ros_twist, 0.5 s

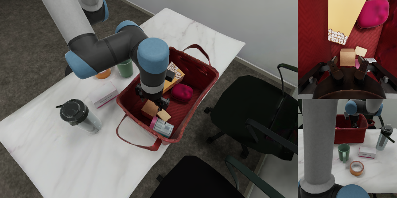R 617 -40 85, 0 0 -100, 98 19 0, 73. Camera 770 -222 603, -31 33 -89, 74 67 -1

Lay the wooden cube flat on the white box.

twist: {linear: {x: 0.001, y: 0.000, z: -0.068}, angular: {x: 0.00, y: 0.00, z: 0.00}}
gripper: {position: 0.073}
